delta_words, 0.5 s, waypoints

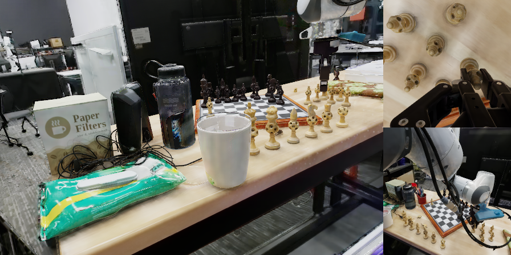R 444 195 873, 3 100 -2, -41 0 -91, 20. Camera 266, -3 33 94, 100 9 0

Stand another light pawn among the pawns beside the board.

R right 2 down 22 away 7 tipaway 1 tipleft 1 close 20
